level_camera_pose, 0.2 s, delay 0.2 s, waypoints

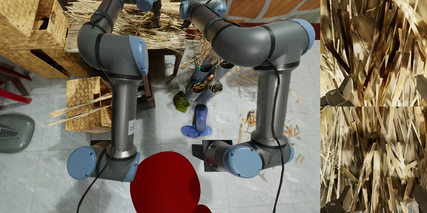R 146 735 763, -42 90 8, 6 -6 100, 88. L -2 733 769, 17 98 7, 1 -7 100, 88. Camera 1183, 1 97 24, 100 -1 0
R536684441458590508506494600088 L499683442517598507501493600088

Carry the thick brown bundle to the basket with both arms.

R537685441458590508506494600088 L499684442517598507501493600088
